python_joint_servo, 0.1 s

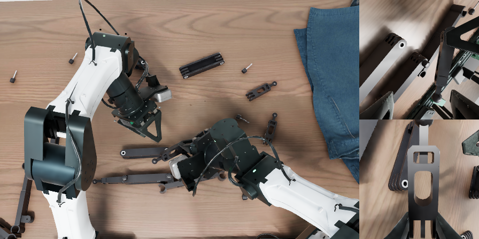R joints 40 83 31 11 -19 -74, 250 21 91, 36 70 -62, 70 23 67, 21. L joints -15 120 95 -92 29 32, 274 101 125, -50 -39 -78, -44 -66 61, 52. Camera 30 19 907, 34 1 -94, -2 -100 -2
right.servo_j([0.693, 1.443, 0.545, 0.191, -0.327, -1.291])
right.gripper.move(0.021)
left.servo_j([-0.255, 2.103, 1.661, -1.602, 0.512, 0.552])
left.gripper.move(0.052)

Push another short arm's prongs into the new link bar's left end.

right.servo_j([0.696, 1.442, 0.557, 0.198, -0.346, -1.303])
right.gripper.move(0.010)
left.servo_j([-0.274, 2.059, 1.633, -1.587, 0.577, 0.619])
